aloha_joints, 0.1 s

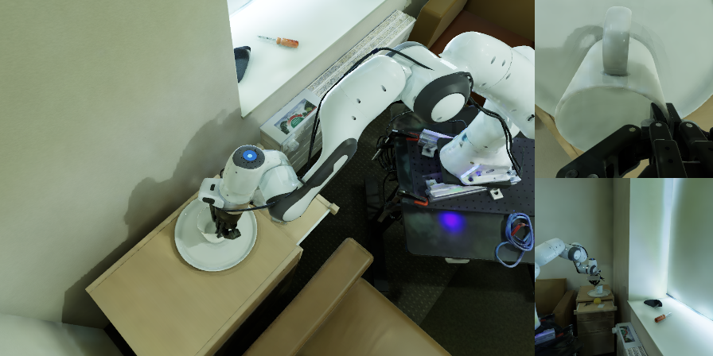R joints 8 60 18 -73 -13 151 -15, 765 317 290, 27 23 -94, -63 78 1, 7. Camera 602 620 1266, 3 -45 -89, -100 -8 0
[0.145, 1.051, 0.310, -1.272, -0.230, 2.636, -0.264, 0.08]

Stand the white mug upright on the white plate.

[0.158, 1.044, 0.297, -1.278, -0.232, 2.630, -0.263, 0.00]
